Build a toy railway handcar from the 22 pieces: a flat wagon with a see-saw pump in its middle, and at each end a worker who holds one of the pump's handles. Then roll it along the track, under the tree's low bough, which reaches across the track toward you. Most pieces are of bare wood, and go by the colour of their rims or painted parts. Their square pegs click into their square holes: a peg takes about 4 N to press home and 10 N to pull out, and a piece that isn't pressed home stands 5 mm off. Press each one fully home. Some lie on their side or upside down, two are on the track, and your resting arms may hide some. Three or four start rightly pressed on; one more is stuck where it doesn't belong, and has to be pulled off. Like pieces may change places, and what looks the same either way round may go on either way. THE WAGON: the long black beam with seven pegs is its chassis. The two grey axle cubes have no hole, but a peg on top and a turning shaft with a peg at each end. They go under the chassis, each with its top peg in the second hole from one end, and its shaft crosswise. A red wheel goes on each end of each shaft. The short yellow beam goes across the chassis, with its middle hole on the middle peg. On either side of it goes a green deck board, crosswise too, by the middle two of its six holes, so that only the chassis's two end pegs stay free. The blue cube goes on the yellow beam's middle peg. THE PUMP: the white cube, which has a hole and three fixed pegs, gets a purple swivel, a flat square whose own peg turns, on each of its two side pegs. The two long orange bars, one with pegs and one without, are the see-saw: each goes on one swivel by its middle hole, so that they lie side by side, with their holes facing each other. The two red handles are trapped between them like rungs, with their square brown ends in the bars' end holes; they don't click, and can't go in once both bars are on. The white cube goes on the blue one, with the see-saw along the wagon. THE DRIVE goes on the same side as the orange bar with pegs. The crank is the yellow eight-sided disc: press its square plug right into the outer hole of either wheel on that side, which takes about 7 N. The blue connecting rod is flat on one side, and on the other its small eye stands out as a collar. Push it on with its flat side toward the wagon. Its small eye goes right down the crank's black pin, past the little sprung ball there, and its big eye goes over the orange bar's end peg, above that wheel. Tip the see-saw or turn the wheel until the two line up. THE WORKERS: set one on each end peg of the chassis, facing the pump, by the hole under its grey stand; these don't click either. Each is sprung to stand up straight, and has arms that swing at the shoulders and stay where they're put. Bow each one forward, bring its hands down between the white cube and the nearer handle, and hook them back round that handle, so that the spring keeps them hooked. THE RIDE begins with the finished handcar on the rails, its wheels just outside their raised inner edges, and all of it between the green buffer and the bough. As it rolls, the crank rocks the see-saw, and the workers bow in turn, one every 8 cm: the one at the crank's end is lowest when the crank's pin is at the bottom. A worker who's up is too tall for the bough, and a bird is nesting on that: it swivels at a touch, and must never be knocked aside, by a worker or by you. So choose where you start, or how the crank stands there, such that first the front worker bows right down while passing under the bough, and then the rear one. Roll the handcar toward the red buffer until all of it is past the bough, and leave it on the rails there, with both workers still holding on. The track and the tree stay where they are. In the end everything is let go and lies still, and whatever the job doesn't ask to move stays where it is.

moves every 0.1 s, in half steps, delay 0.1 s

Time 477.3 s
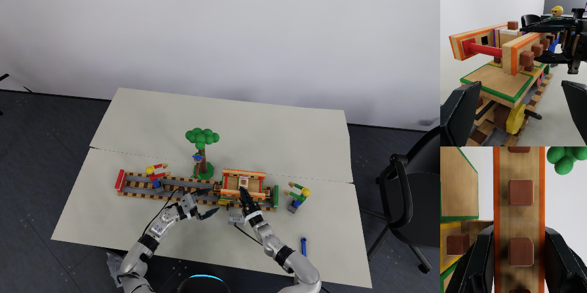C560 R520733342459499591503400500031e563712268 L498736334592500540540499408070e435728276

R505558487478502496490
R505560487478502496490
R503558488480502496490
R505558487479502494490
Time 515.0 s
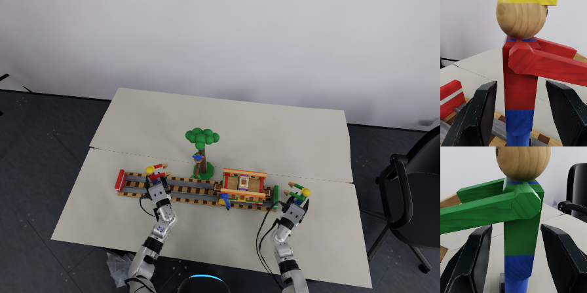C560 R578739338559500581581500441041e559731257 L438736358458498591591500542042e439734274

L496500502
L496500502
L496498500
L496498500
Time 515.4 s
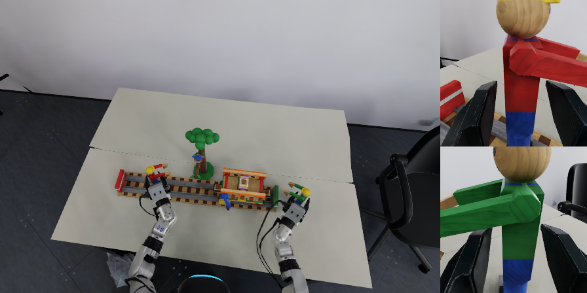C560 R579739338559500581581500441041e559731258 L438737358458498591591500542042e440733275

L496498500
hold
L496498500
L496498500
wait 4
R500500500500500500460 L500500500500500500460
R500500500500500500460 L500500500500500500460
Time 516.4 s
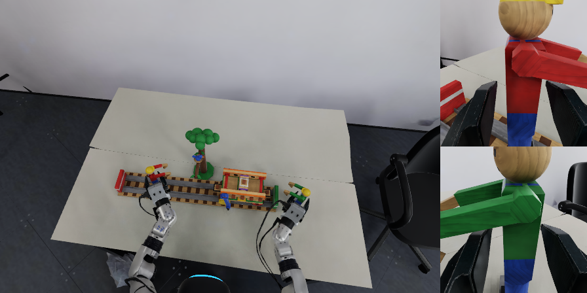C560 R578739338559500581581501441028e559731258 L438736358458498591591499542028e440733275

R500500500500500500473 L498500500500500500473
R500500500500500500480 L500500500500500500479
R500500500500500500480 L500500500500500500479
R500500500500500500480 L500500500500500500479
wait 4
R500486500
R500474500
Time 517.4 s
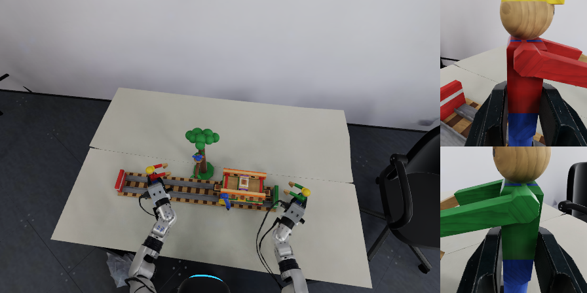C560 R578739338559500581581501441022e560730258 L438736358458498591591499542022e440733275

R492442501500494498490
R490416501502490498490
R472414503502478498490
R454430502502468500490
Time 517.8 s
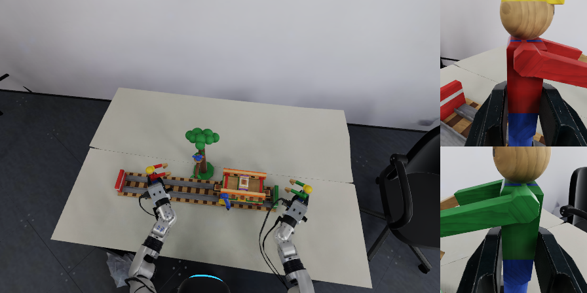C560 R577729339554501584584500446022e564726256 L438736358458498591591499542022e440733275

R444444503502462500490
R442452502502460500490
R446460501502464500490
R456466500502470500490
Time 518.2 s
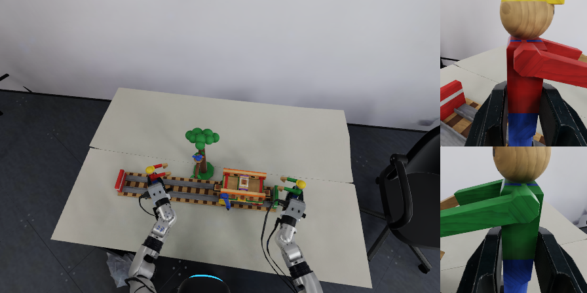C560 R567721339533501594594500467022e567720254 L438736358458498591591499542022e440733275

R464472501502476500490
R478478500502484500490
R484480500502486500490
R486480499502488500490
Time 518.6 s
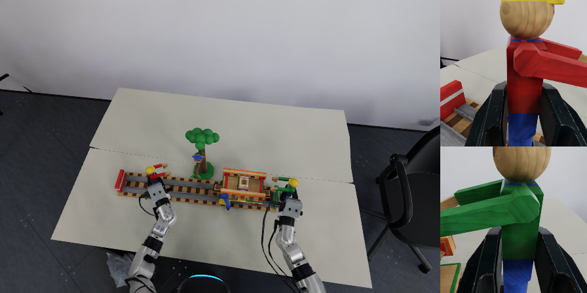C560 R561718339521501598598501479022e569718253 L438736358458498591591499542022e440733275

R488480499502488498490
R488482499502488498490
R490480499504490498490
R488480499504490500490
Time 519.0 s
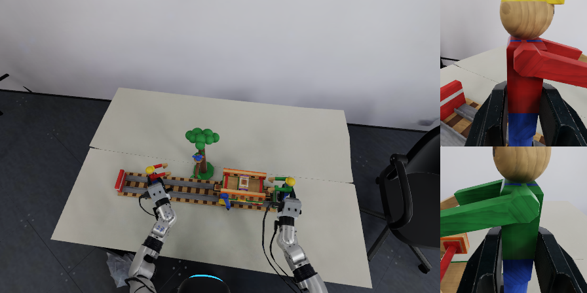C560 R559717340514501599599500486022e569717252 L438736358458498591591499542022e440733275

R492484499502492500490
R498486500
R504488500
R504488500
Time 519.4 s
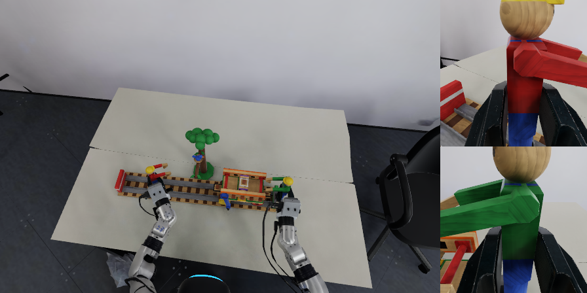C560 R557716340510502600600500490022e570716252 L438736358458498591591499542022e440733275

R506486499
R506486499
R506486499
R506486499
R506486499
R504490500
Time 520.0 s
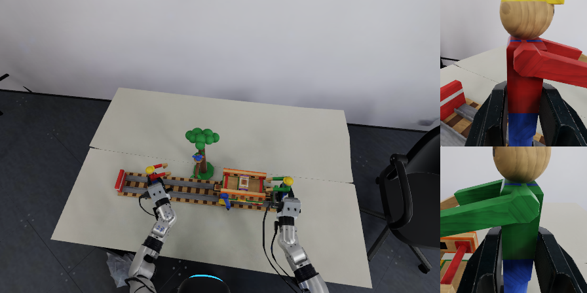C560 R557716339510502600600500490022e570716252 L438736358458498591591499542022e440733275

R502494500
hold
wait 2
R532496499
R560496500502502500490
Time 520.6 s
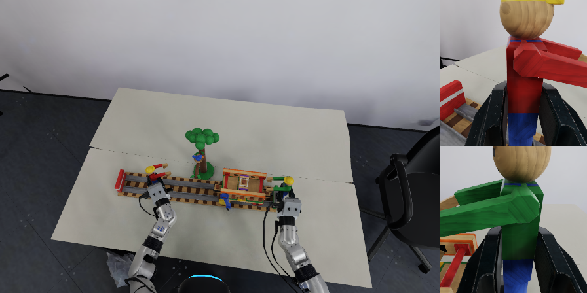C560 R558715339509501600600500491022e570715252 L438736358458498591591499542022e440733275

R576496501
R534496517
R495490533502504502490
R455500534
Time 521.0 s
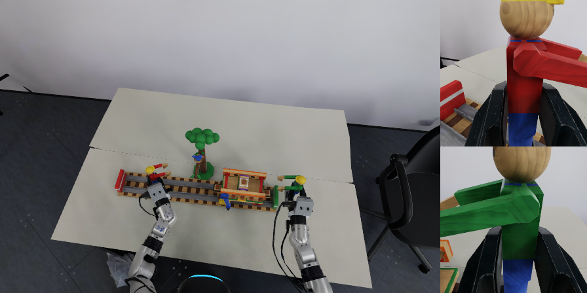C560 R565712342510498599599502490022e570715252 L438736358458498591591499542022e440733275

R446518523496504496490
R447522513493502495490
R451514511
R469510507
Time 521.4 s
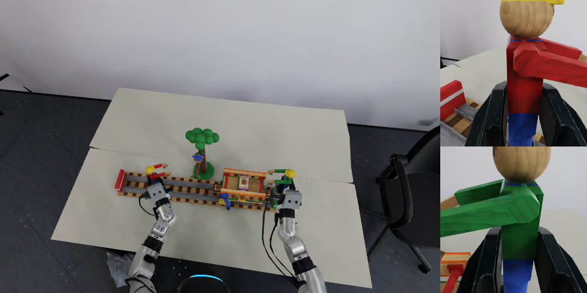C560 R558713345512499599599502488022e567717257 L438736358458498591591499542022e440733275

R474514505
R476514504
R472514505
R476512504
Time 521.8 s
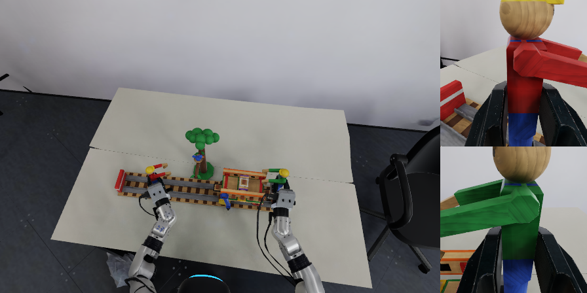C560 R554714346512499599599501488022e566718259 L438736358458498591591499542022e440733275

R478512504
R478512504
R476512504
R480510504
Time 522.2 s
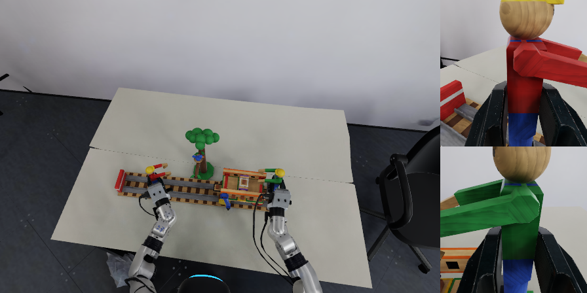C560 R550716347512500599599501488022e565720261 L438736358458498591591499542022e440733275

R486506501
R492504501
R494504501
R494504501
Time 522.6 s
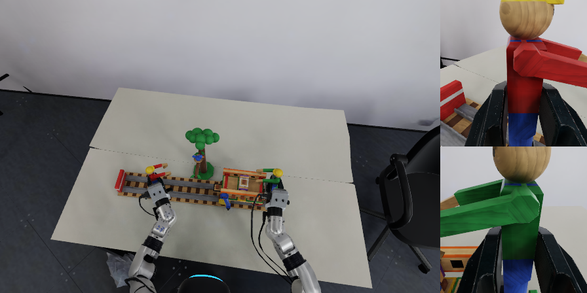C560 R549716347512500599599501488022e564720261 L438736358458498591591499542022e440733275

R494504501
R494504501
R494504501
R494504501
R496502500
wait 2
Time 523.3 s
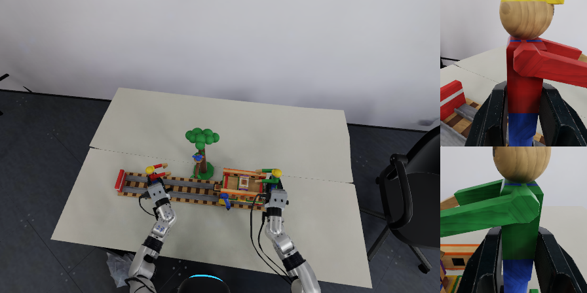C560 R549716347512500599599500488022e564720261 L438736358458498591591499542022e440733275

hold
R498504500502502500509
R498508500
R498512500
R502514500
R502514500
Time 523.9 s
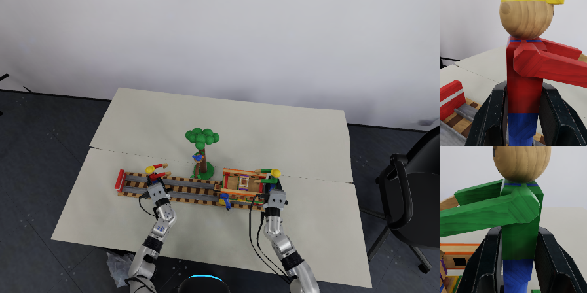C560 R548717347512499599599500488022e564721262 L438736358458498591591499542022e440733275

R502508500
R502504500
R502504498
R502504498
R502504498
